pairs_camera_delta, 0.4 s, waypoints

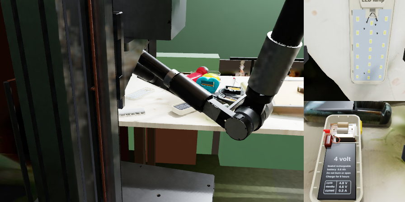R 113 -22 1012, 66 32 68, 61 31 -73, 82. L -56 -103 1204, 0 92 40, 78 25 -58, 77. Camera 446, 0 -92 -39

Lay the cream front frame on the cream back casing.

R: position x=-23 y=+28 z=+18 rotation rx=-0.2 ry=-0.6 rz=+0.0 | L: position x=+9 y=+57 z=+0 rotation rx=-0.4 ry=-0.6 rz=-0.6 grip=-1
